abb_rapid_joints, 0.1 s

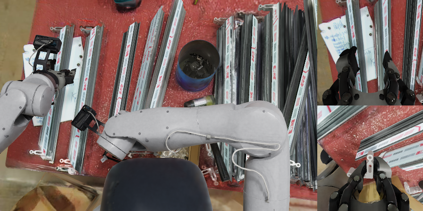R joints 30 -92 -19 -100 35 35 50, 292 129 85, 12 21 -97, 85 -53 -1, 13. L joints 29 -23 -42 -116 16 34 -68, 479 284 136, 56 -8 -82, -14 -99 0, 53. Camera 169 -11 1094, 21 0 -98, 2 -100 0
T_ROB_R: MoveAbsJ [30.4,-92.1,-19.2,-99.9,35.1,34.7,50.2], vmax, fine, tool0;
T_ROB_R: g_MoveTo 13.3;
T_ROB_L: MoveAbsJ [29.1,-22.8,-42.2,-116.4,15.9,33.7,-67.6], vmax, fine, tool0;
T_ROB_L: g_MoveTo 52.8;

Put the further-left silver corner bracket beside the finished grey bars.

T_ROB_R: MoveAbsJ [26.2,-101.9,-16.5,-97.6,38.8,47.5,45.2], vmax, fine, tool0;
T_ROB_R: g_MoveTo 0.0;
T_ROB_L: g_MoveTo 53.8;
